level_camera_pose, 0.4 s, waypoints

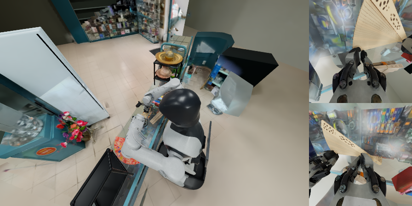R -117 1001 602, -17 98 -12, 40 18 90, 0. L -135 1031 483, 8 94 34, 40 -35 85, 0. Camera 1041, -1 80 60, 100 1 0
R471750400483598488540518590000 L466758371508594534540465585000

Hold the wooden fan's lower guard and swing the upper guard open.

R470751401483598488539518590000 L466758370508594534539466585000
